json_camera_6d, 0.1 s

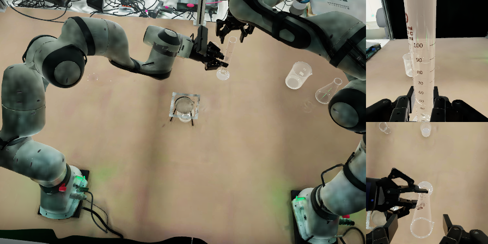R 187 -313 1062, -2 43 90, 100 -8 6, 70. L 181 -257 1179, 91 25 32, -10 90 -42, 30. Camera 1211, 2 -43 -90
{"right": {"position": [0.187, -0.313, 1.062], "rotation": [-0.096, -0.898, 0.429, 0.995, -0.079, 0.059], "gripper": 0.070}, "left": {"position": [0.181, -0.257, 1.179], "rotation": [0.395, -0.356, -0.847, -0.100, 0.900, -0.425], "gripper": 0.030}}

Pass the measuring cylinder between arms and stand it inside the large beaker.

{"right": {"position": [0.189, -0.308, 1.063], "rotation": [-0.105, -0.900, 0.423, 0.994, -0.088, 0.059], "gripper": 0.070}, "left": {"position": [0.181, -0.257, 1.179], "rotation": [0.395, -0.356, -0.847, -0.101, 0.899, -0.425], "gripper": 0.000}}
